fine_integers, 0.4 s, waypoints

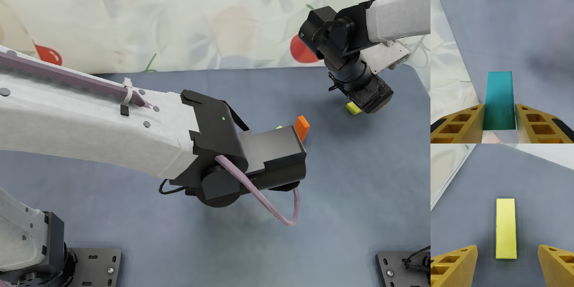R 359 -259 64, 31 -59 -74, -88 -48 1, 61. L 177 74 99, 68 10 -73, -74 9 -67, 29. Camera -101 58 537, 56 0 -83, 1 -100 1
35946,-25887,6396,22627,-13433,8604,6109,17750,7381,9890,-17026,17849,-5607,2878

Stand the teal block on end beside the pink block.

36186,-26192,6906,22184,-13331,9108,6202,14681,2435,11004,-11754,21999,-3778,0
